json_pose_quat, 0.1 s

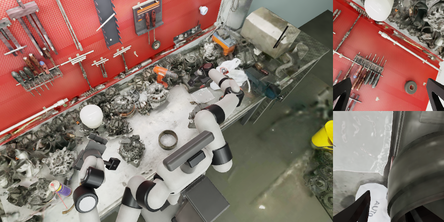R 430 -566 91, -3 -26 -97, 100 -5 -1, 40. L 279 253 454, 79 -1 -62, -32 85 -42, 89. Camera -135 204 1232, 40 -32 -86, -60 -80 2
{"right": {"position": [0.430, -0.566, 0.091], "rotation": [0.086, 0.718, 0.683, -0.099], "gripper": 0.040}, "left": {"position": [0.279, 0.253, 0.454], "rotation": [0.419, -0.246, 0.865, -0.124], "gripper": 0.089}}

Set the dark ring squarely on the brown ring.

{"right": {"position": [0.432, -0.564, 0.092], "rotation": [0.089, 0.717, 0.685, -0.094]}}
